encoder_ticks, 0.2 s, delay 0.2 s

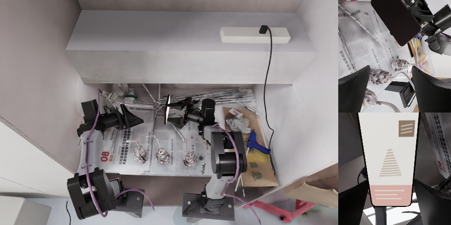R joints 6 101 46 36 -59 95, 365 4 179, 39 90 -17, -40 1 -91, 76. L joints 21 70 49 -27 65 -9, 286 141 216, 58 -75 -31, -30 -56 77, 69. Camera -129 -23 977, 52 3 -85, 7 -100 1
2118,3199,2567,2462,1379,3130,76,2285,2844,2602,1738,2789,1949,69

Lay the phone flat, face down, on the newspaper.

2118,3199,2567,2462,1379,3130,35,2197,3118,2628,2055,2862,1428,82
